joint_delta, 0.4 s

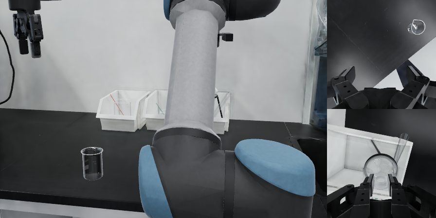R joints -179 -46 49 -92 -90 82, 782 -149 193, 0 0 -100, -99 -15 0, 23. L joints -204 -116 111 -86 -90 18, 340 285 316, 2 0 -100, -67 -74 -1, 85. Camera -535 -212 411, 95 16 -25, 17 -99 0

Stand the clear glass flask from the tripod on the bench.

R500495476529499500477
